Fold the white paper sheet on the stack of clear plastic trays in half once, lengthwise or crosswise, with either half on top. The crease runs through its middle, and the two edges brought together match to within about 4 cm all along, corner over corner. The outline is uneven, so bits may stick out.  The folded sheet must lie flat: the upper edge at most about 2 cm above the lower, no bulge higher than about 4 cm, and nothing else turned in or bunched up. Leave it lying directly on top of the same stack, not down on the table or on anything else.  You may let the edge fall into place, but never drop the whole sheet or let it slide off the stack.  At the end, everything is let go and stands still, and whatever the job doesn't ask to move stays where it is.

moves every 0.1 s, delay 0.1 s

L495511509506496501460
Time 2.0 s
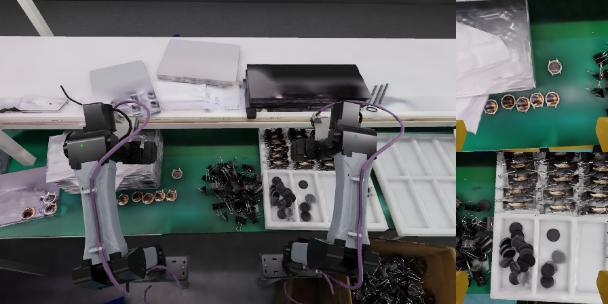C557 R563653351496590543600500509093 L430649344501585552600498501093

L490522518511492502460
L489522520513491502460
L485515527519488503474
L482511534524486504483
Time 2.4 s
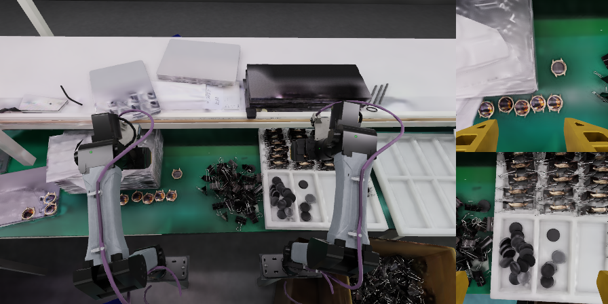C557 R563653351496590543600500509093 L429659346499584554600498506039

L484508530522487504500
L483507533523486504500
L483503534524487504500
L484504532523487504500
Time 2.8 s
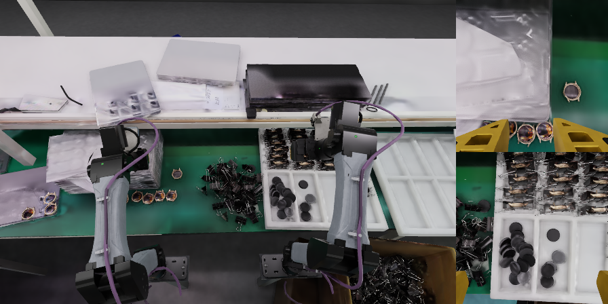C557 R563653351496590543600500509093 L425669352490576564599500517028

L488494525519490503500
L489489523519492503500
L490489521518492503500
L491495517515493503500
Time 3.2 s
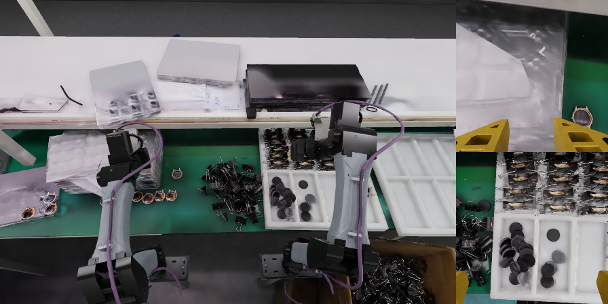C557 R563653351496590543600500509093 L422674358482568571597500524028

L493494515514493503500
L493492514513494502500
L494492513512494502500
L494492512511494502500
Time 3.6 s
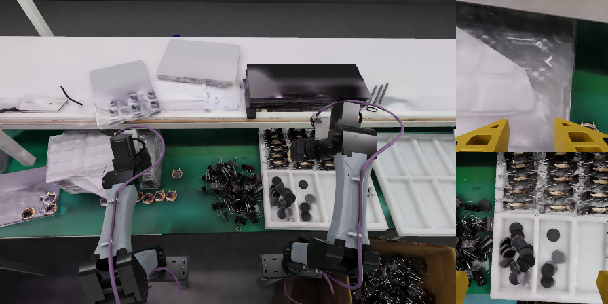C557 R563653351496590543600500509093 L420677361478562575596500529028

L494494512510495502500
L495496511510495501500
L496496509508496501500
L497495507506497500500
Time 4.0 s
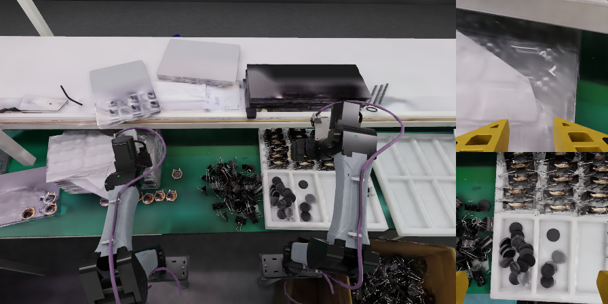C557 R563653351496590543600500509093 L419678362475558578595499532028

L498493507505498500500
L498494506505498500500
L498495505504498500500
L498495505504498500500
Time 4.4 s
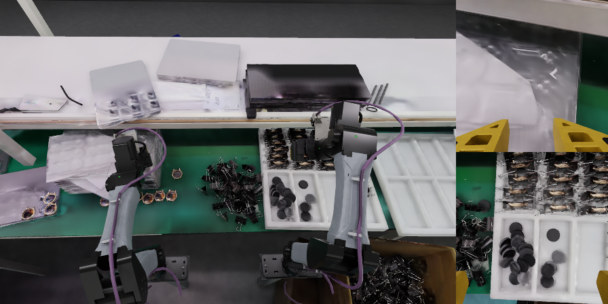C557 R563653351496590543600500509093 L419677363474556579595499532028

L499497504503498500500
L499498502
hold
hold
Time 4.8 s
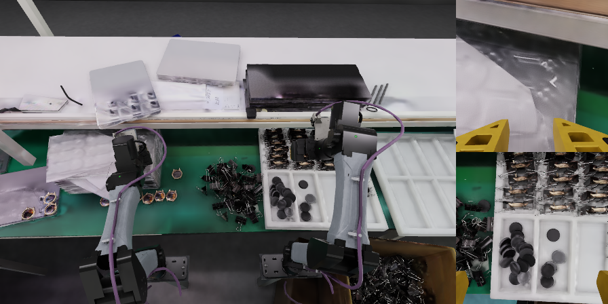C557 R563653351496590543600500509093 L418676364473554580594498534028

hold
hold
L498509508
L496515515500499500500
L495518519
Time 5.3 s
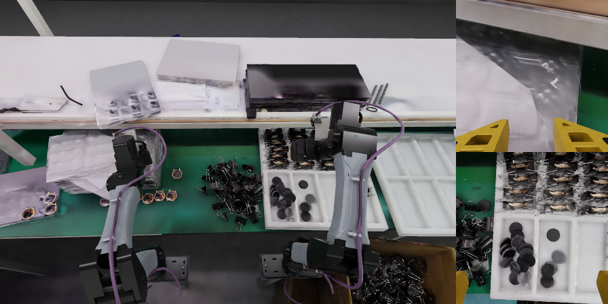C557 R563653351496590543600500509093 L418677365472554580594498534028

L495512516
L497507510
L498505506503500501500
L499508503
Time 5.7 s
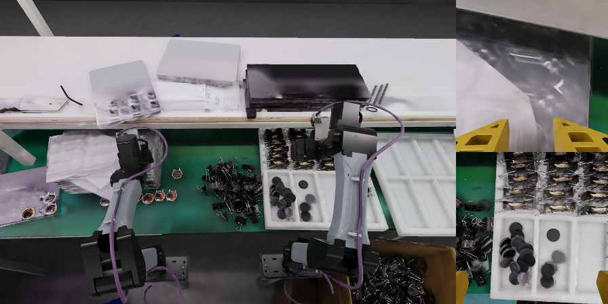C557 R563653351496590543600500509093 L417683369472555579594498535028

L499508502
L499506502
L499505502
L499506502
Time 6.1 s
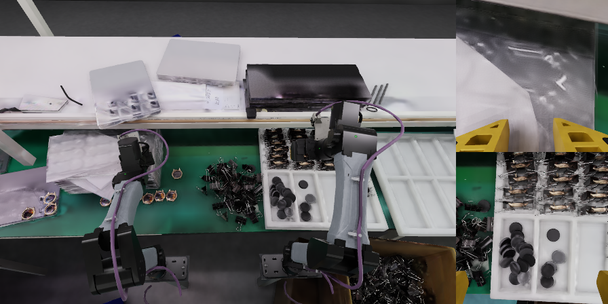C557 R563653351496590543600500509093 L417686370472554579594498535028

L499507502
L499506501
L500505501500500500495
L500505500499500500495
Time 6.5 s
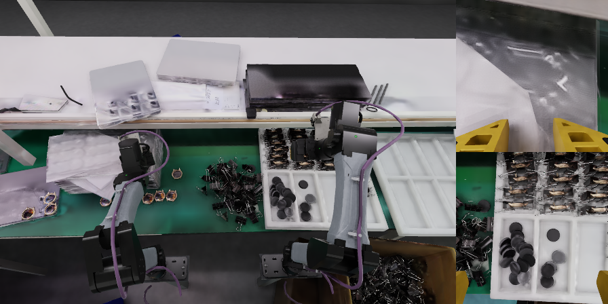C557 R563653351496590543600500509093 L417687370471553580594498535027

L500505499498500500494
L501505499498500500494
L501505499498501500494
L502505499498501499494
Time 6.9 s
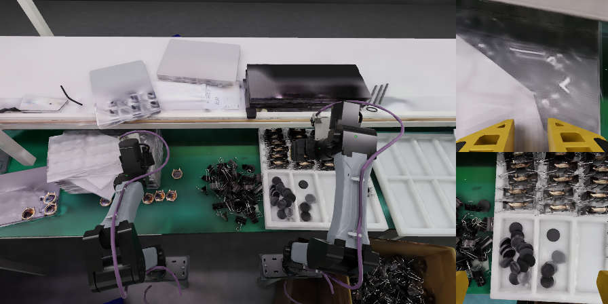C557 R563653351496590543600500509093 L416687370470552580593498536019

L502505499498501499494
L502505499498501499494
L501505498498501499495
L501505498498501499495
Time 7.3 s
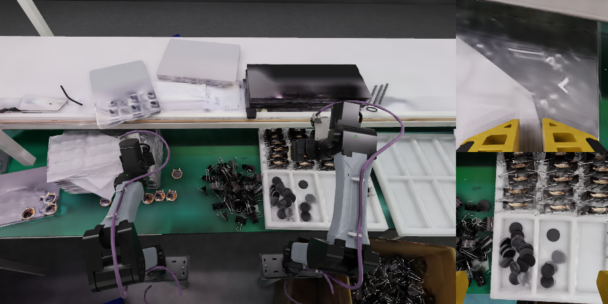C557 R563653351496590543600500509093 L416687370471552580593498536011

L501505498498500499495
L500504498498500500495
L500504498498500500495
L500504498498500500495
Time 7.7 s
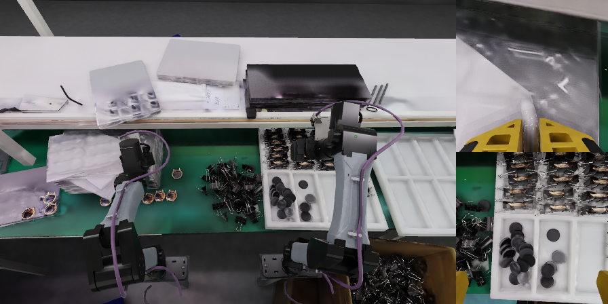C557 R563653351496590543600500509093 L416687370471552580593498536008

L500504498498500500507
L500503498
L500503498
L500503498
L500503498
L500503498
L500503498
L500503498
L500503498
L501503498
L501503498
L500503498
L500502499
L500502499
hold
L500485499501500496509
L499470498502500492500
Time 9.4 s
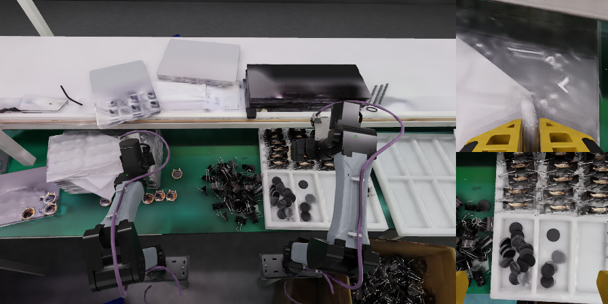C557 R563653351496590543600500509093 L417688370471553580593498536008

L500449495505501487500
L499431492509500483500
L500413490514500482500
L502423497516500487500
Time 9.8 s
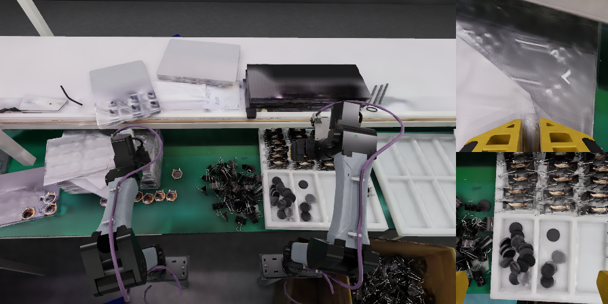C557 R563653351496590543600500509093 L416681367477561575592490537009

L504423494517501486500
L504427489515501485500
L501416485517500484500
L502425490518501490500
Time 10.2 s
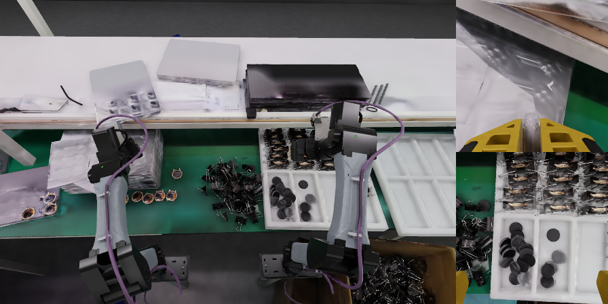C557 R563653351496590543600500509093 L415667363484561577589474539009

L505431489517502491500
L506438488515502491500
L504445493514502494500
L504451498515502498500
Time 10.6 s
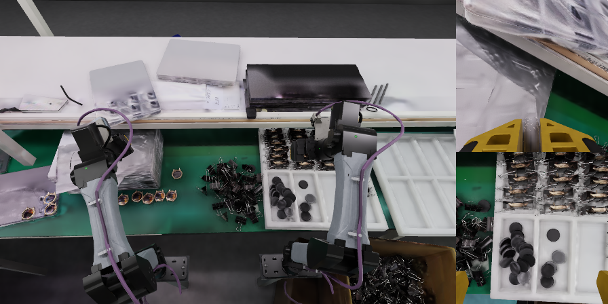C557 R563653351496590543600500509093 L414654358490559580584463539009

L505461502514502500500
L502463503514501502500
L500461504515501503500
L500460505515501504500
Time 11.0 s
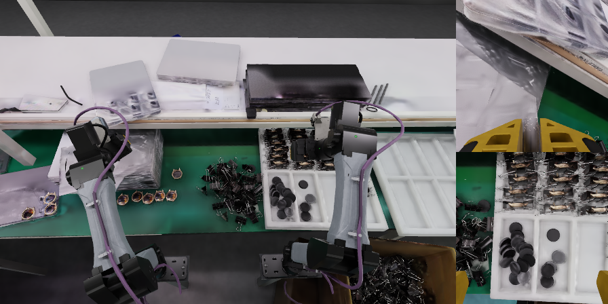C557 R563653351496590543600500509093 L416653356493560580583459538009

L499462506515500504500
L498468507513500504500
L497479508509500503500
L496488508506500503500
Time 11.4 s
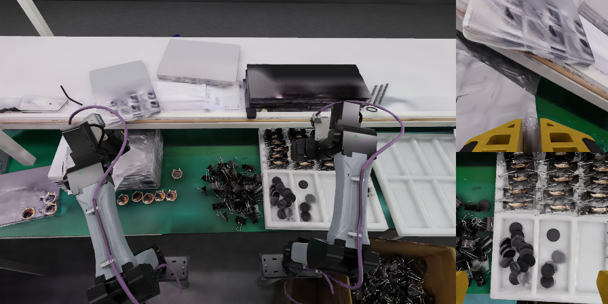C557 R563653351496590543600500509093 L416646356493553585584457534009

L496493506504500502500
L497497504
L498500503
L499503502
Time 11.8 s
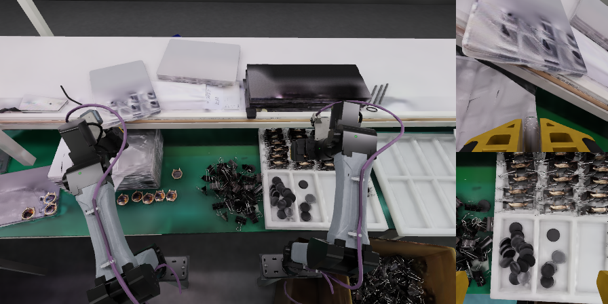C557 R563653351496590543600500509093 L416643357491548587585457532009

L500504501
L500505500
L500505500
L500505500
L500505500
L500504500
L500504500
L500503499
L500503499
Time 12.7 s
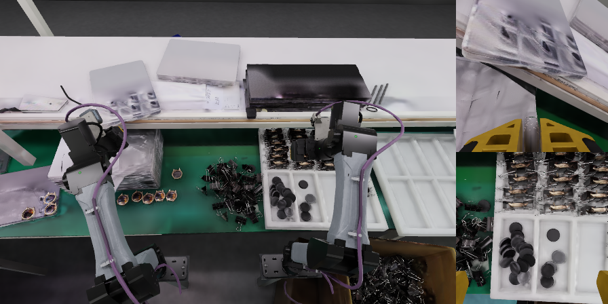C557 R563653351496590543600500509093 L415643358491548588585457532009

L500503499
L492502496501500492505
L485501494504500484500
L479501492507500478500
L483501493509503474500
L487500495510505473500
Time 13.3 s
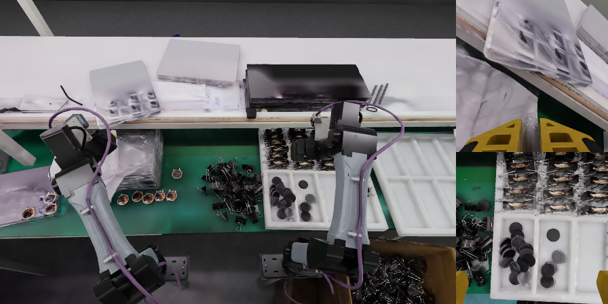C557 R563653351496590543600500509093 L407643355493546589577445534008

L489498496512506472500
L490498496512506472500
L489499495513506472500
L485499494513505473500
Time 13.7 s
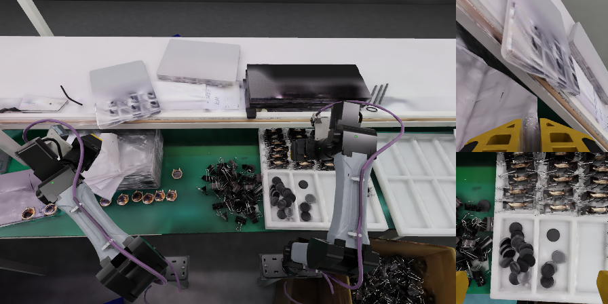C557 R563653351496590543600500509093 L399645352503537593559424528008

L481501492513505473500
L475501490513505474500
L471502489512506475500
L480500491510506481500
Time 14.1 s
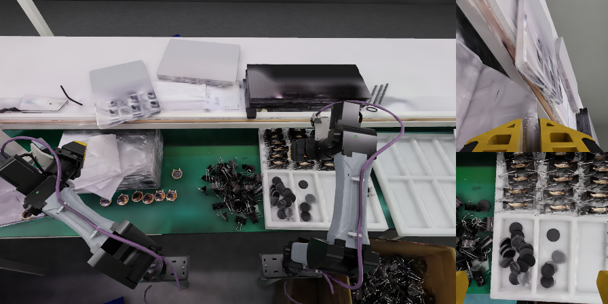C557 R563653351496590543600500509093 L389647348510524596536409519008

L481502491509506483500
L479503489510506484500
L471508487509505482500
L480508491506504486500
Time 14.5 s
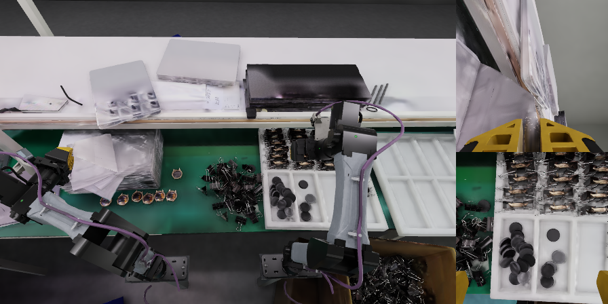C557 R563653351496590543600500509093 L379650344515513598520403510008

L485514493506504486500
L488518494508505487500
L481527493508504485500
L482521494506503487500
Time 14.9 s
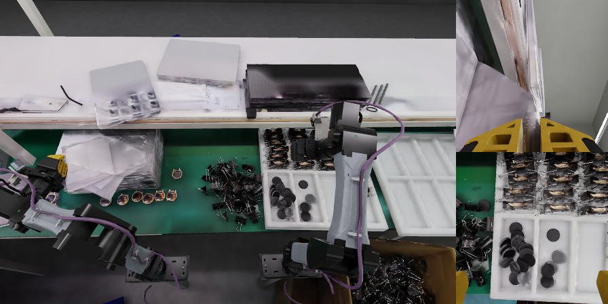C557 R563653351496590543600500509093 L371657342517505598505400504008

L488515499504503494500
L496508502504503501500
L498510503503503503500
L498515504
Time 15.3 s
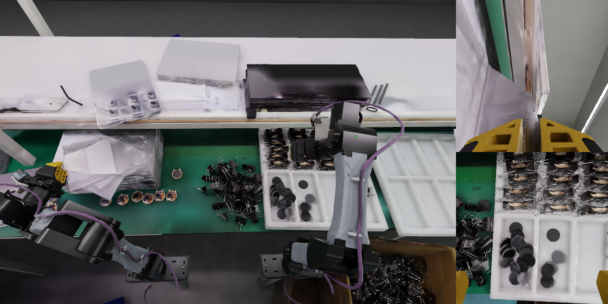C557 R563653351496590543600500509093 L366664341518500598497400501008

L499516504
L500514504
L501511503
L501511503
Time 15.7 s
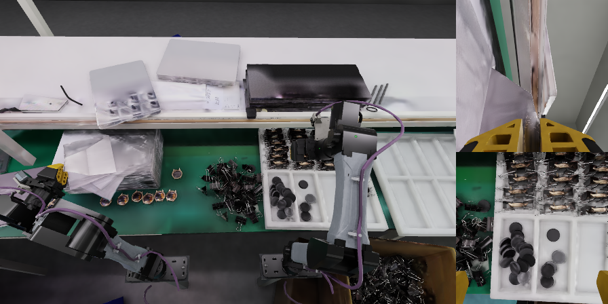C557 R563653351496590543600500509093 L365668341519499598499400499008

L502512504
L502514505499501497500
L503516506499500497500
L503514507499500497500
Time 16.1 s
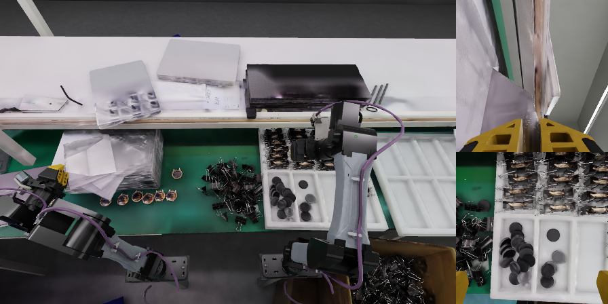C557 R563653351496590543600500509093 L365669342519499598500400499008

L503511506499500497500
L501508506
L501507505499500497500
L501508505499500497500
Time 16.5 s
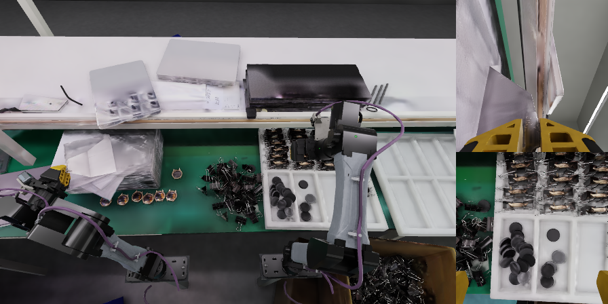C557 R563653351496590543600500509093 L365671342519499598500400499008

L501508505499500497500
L500507504499500497500
L500504502
L500502501
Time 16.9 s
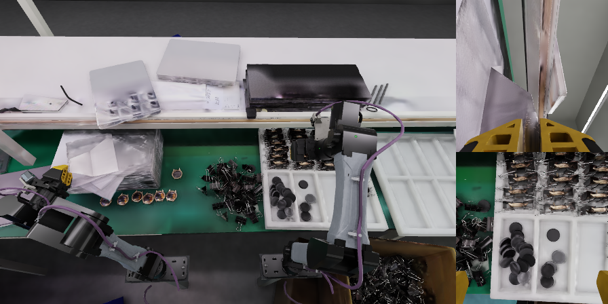C557 R563653351496590543600500509093 L366672343520499598498400499008

hold
hold
hold
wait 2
L498500496500499499516
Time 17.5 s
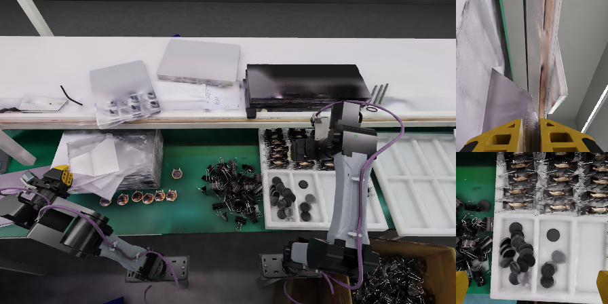C557 R563653351496590543600500509093 L366672343520499598498400500008

L497500492500499499516
L494499479499495502511
L491497468499492506500
L489490459497488509500
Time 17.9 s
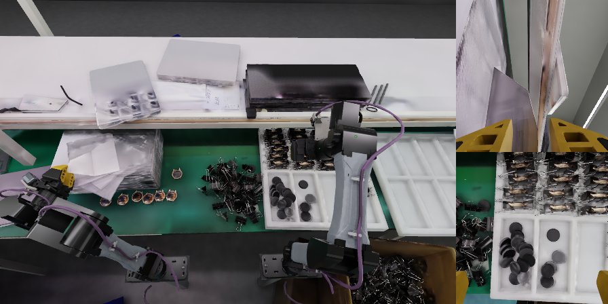C557 R563653351496590543600500509093 L365674341518500598495400501024

L492481460497488511500
L496478467497490512500
L498483478498494509500
L498479477497491508500
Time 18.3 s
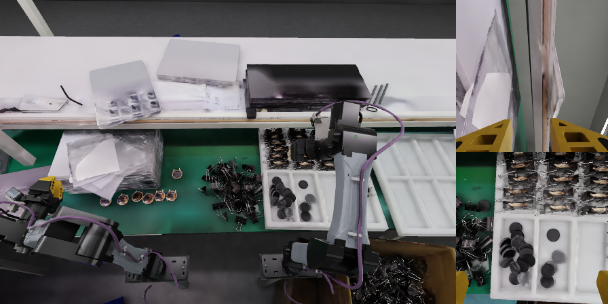C557 R563653351496590543600500509093 L362671331505504600502400504024

L496467473496488510500
L497464477497490511500
L498467485499494511500
L501480494500498508500
